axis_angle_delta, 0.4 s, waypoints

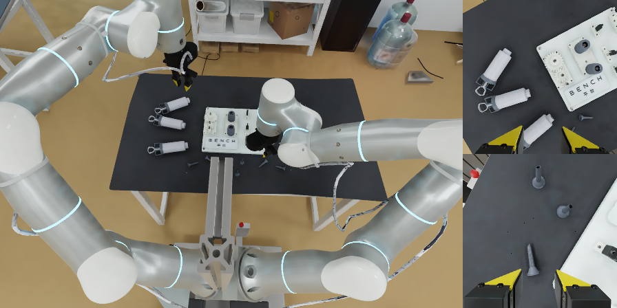R 458 -118 96, 0 0 -100, 86 50 0, 29. L 606 208 305, 0 0 -100, -50 -87 0, 34. Camera -95 20 1034, 49 0 -87, 4 -100 3

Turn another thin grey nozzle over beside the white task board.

right position: 0.1 -1.4 0.0; rotation: 0.05 -0.02 1.00 7.5; gripper: 3.0
left position: 0.2 0.8 0.3; rotation: -0.27 -0.20 0.94 0.3; gripper: 3.4
